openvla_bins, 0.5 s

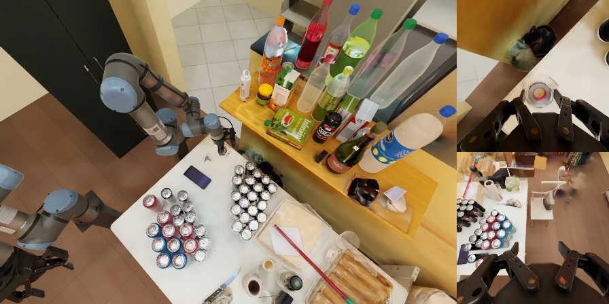R -510 388 647, 36 68 64, -65 67 -35, 88. L -33 -19 1306, 16 44 89, 5 89 -45, 66. Camera 1180, 1 -44 -90

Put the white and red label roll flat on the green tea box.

128 128 128 128 128 128 255 128 128 129 128 128 128 194
